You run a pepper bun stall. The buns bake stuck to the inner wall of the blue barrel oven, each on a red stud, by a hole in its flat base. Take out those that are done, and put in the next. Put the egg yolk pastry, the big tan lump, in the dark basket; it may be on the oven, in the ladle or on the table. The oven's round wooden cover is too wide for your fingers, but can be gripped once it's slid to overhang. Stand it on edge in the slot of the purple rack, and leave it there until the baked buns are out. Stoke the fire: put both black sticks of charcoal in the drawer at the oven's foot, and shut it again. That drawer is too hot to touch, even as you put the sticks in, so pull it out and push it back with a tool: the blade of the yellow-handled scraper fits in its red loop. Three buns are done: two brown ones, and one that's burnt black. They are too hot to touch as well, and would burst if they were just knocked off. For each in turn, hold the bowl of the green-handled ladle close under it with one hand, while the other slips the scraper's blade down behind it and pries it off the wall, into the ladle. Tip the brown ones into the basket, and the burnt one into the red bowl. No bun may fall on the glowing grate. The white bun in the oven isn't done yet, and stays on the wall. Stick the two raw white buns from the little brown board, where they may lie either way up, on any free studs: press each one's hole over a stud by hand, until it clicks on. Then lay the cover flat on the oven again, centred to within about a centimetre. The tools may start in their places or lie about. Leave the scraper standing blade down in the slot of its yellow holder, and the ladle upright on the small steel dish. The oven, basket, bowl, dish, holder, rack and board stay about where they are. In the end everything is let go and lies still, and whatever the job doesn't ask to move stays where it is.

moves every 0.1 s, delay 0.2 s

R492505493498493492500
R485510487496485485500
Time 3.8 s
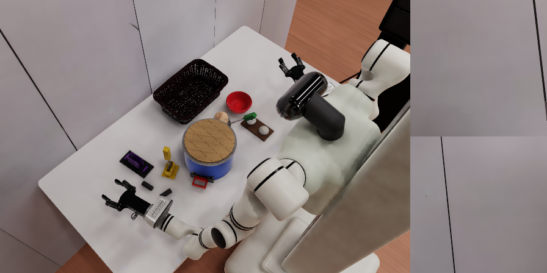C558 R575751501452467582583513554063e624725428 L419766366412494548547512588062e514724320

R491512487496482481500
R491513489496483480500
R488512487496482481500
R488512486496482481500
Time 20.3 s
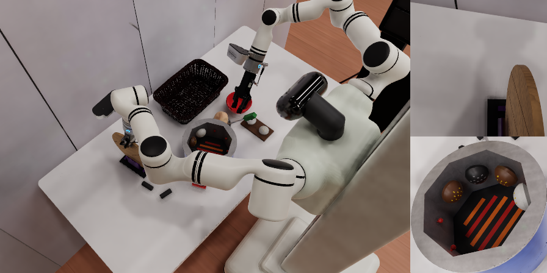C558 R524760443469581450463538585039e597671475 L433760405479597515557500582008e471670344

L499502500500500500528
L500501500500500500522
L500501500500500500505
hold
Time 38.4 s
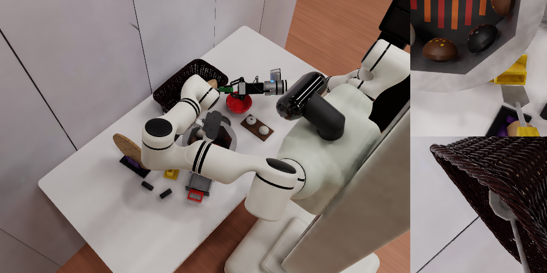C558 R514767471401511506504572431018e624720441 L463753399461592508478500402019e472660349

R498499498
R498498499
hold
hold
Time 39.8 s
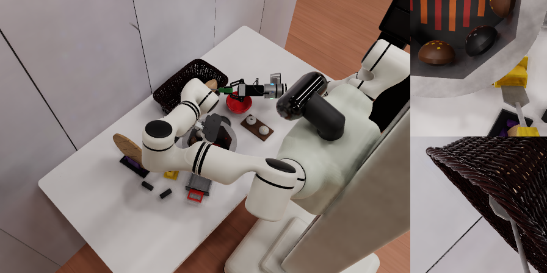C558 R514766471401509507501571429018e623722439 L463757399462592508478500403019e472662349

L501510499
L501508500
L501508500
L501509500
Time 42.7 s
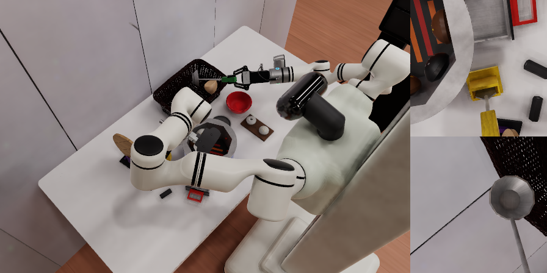C558 R518746468401513492515580442018e639709448 L462752388470594516448498414053e469656332

R516490491520481493490 L492546487499512497500
R515490491520481494490 L496548491499512497500
R515491492520482494490 L498549492498512497500
R515490492519482493490 L498543494499510497500
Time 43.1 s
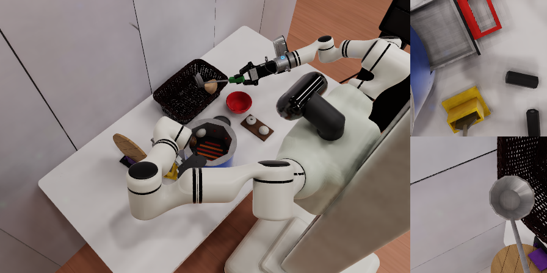C558 R525743463408527471535590474018e640697460 L458769382479596519430499428056e468663322

R514491493520482493490 L499537495499508497500
R513491494520482493490 L499526496499505498500
R513491494520482493490 L501519497500503499500
R513491496521482493490 L501510499
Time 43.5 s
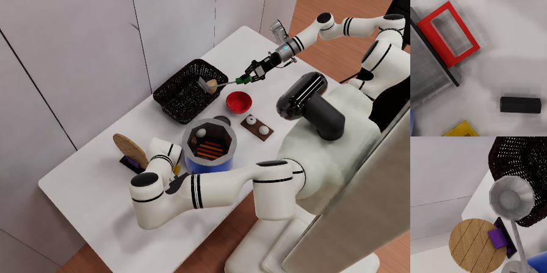C558 R530739459421545459546588509018e638683467 L457784380484597520421500438056e468671321

R512491496521482493490 L501504499
R511491496520483493490
R510491496520483493490
R509492496521483493490
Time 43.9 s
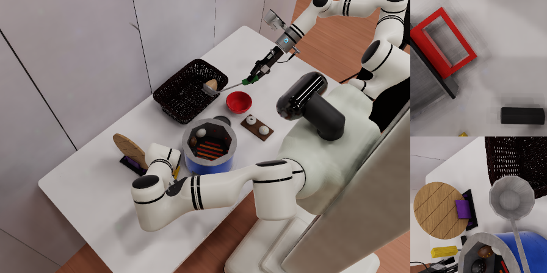C558 R536736456438564456547576544018e634669472 L458787379485597520421500439056e469673321

R508491496521483493490
R506491496521483493490
R504491497521483493490
R503491496521482493490
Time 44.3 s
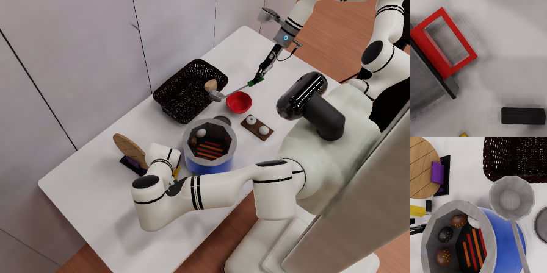C558 R540733453456582463540555574018e627656474 L458787379485597520421500439056e469673321

R502491495521482494490
R501491494521482494490
R501491494521483494490
R499491494519485495490
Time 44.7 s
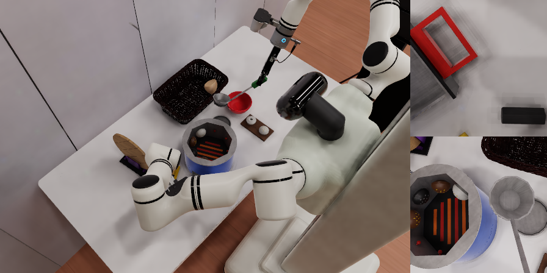C558 R543731450473594480524526593018e616646474 L458787380485597520421500439056e469673321

R499492495516486495490
R498495497511490496490
R498496497508493498490
R498498499504496500490
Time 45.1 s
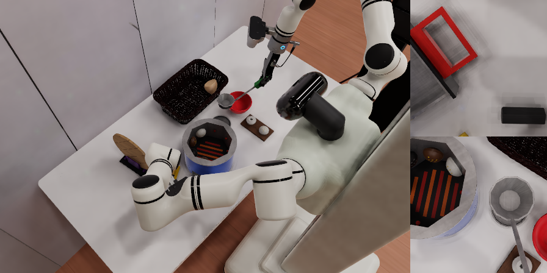C558 R543728448483598497507504600018e606640472 L458787380485597520421500439056e469673322

R498499500
R498499501
R498499501
R498499501
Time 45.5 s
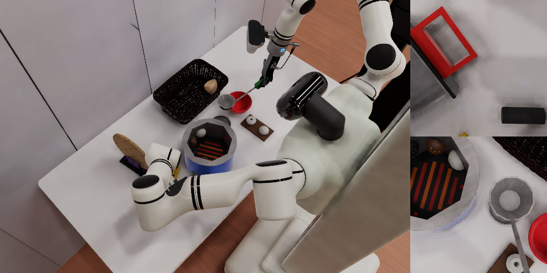C558 R543728447483599500504500600018e603639471 L458787380485597520421500439056e469674321

R497499501
R498499501
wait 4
L505509493
L509516488
L513518486
L509515493
L505514498
L502512500
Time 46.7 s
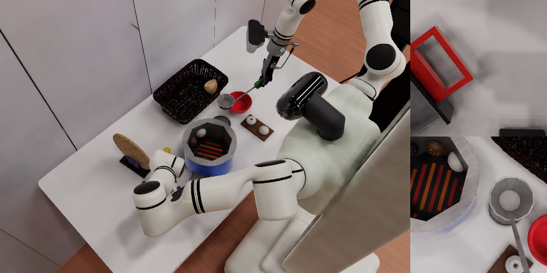C558 R543728447483599500504500600018e603639471 L460793376484597520420500440056e470677320

L501510500
L501508500
L501507500
L501507501
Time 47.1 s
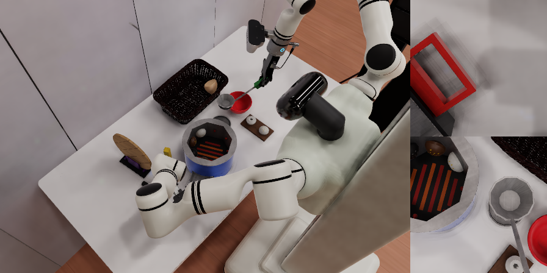C558 R543728447483599500504500600018e603639471 L460796376484597520421500439056e471680320

L500508501
L500507501
L501504500500500499460
L502502499500500499460
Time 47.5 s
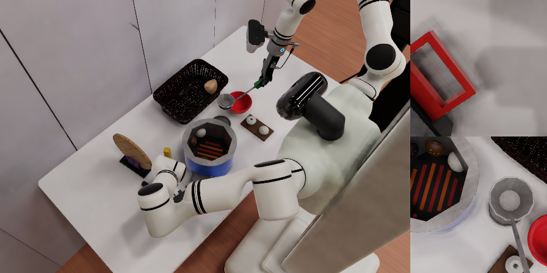C558 R543728447483599500504500600018e603639471 L460799376484597520420500440056e471682321

L501501499500499500460
L500500499500499500460
L501500499500500499460
L501500499500500499460
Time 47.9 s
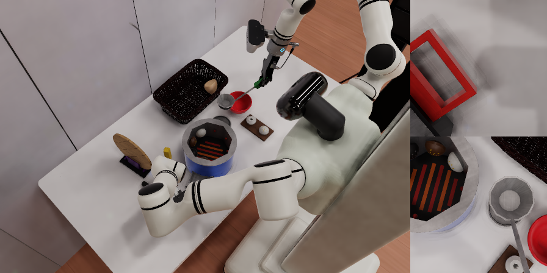C558 R543728447483599500504500600018e603639471 L460799377485597521421500439043e471682321

hold
hold
hold
hold
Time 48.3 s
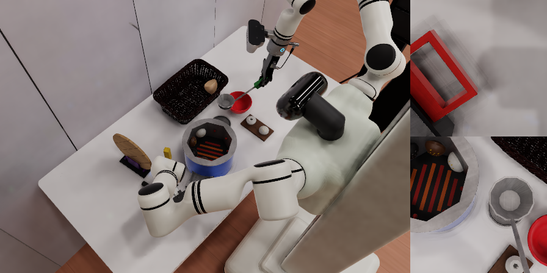C558 R543728447483599500504500600018e603639471 L460799377485597521420501439043e471681321

L504485501500503500490
L507468502500506500490
L513467509502515500490
L519475513503523501490
L525482512503525500490
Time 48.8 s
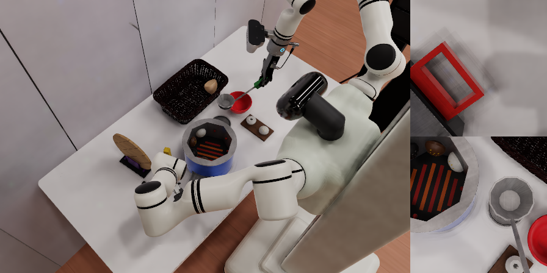C558 R543728447483599500504500600018e603639471 L464791377488597522414502449043e470676320

L527484513503525500490
L528486512504524500490
L530488512504525500490
L530489509504525501490
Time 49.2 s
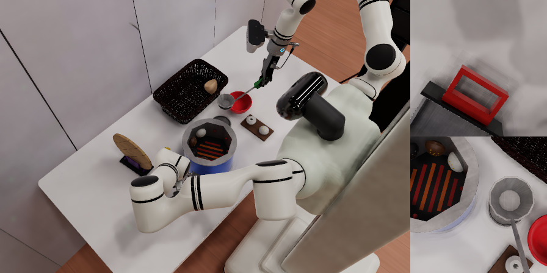C558 R543728447483599500504500600018e603639471 L476785382498596529401503484043e468669320

L531488510505525501490
L528495509504522501490
L525500511503519501490
L516510510502511501490
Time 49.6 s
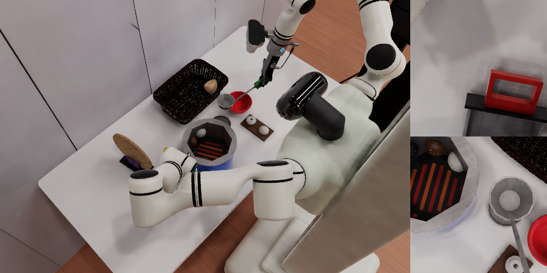C558 R543728447483599500504500600018e603639471 L488782384508594532402502518043e468667323

L508517510501504500490
L502519507
L502516507
L502511505
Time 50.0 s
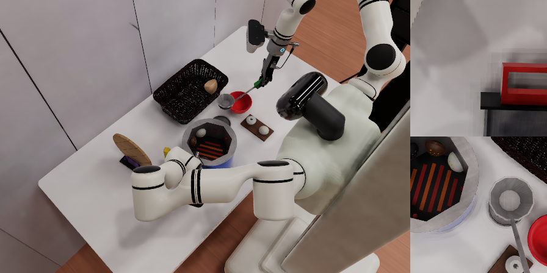C558 R543728447483599500504500600018e603639471 L492788387510594532404501528043e468670326

L502508504
L501504503501500500514
L500501503501500500510
L499499502501500500508
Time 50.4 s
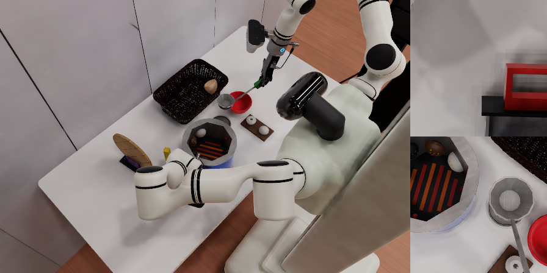C558 R543728447483599500504500600018e603639471 L493792388511594532404501528043e469674328

L500498503
L500499503
L499499503
hold
